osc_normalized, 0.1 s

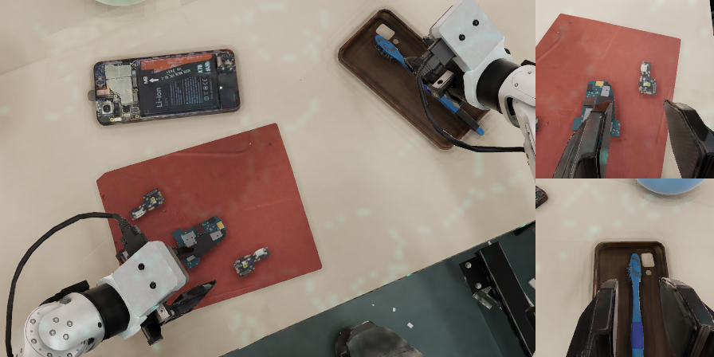R 372 -241 71, 75 32 -58, 39 -92 -1, 27. L 245 63 54, 13 -82 -56, -99 -17 1, 34. Camera 86 49 933, 24 -10 -97, -37 -93 0

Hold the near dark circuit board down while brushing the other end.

[-0.003, -0.002, 0.002, 0.000, 0.000, 0.000, 0.32, 0.000, 0.000, 0.000, 0.000, 0.000, 0.000, 0.13]
